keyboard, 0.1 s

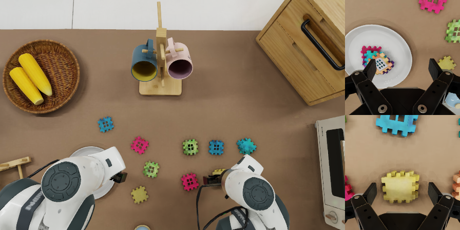R 186 899 -92, -3 100 1, 100 3 9, 87. L -208 795 -57, -2 100 -1, 95 2 -30, 87. Camera 911, 1 99 15, 100 -1 0

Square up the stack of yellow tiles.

R> x40
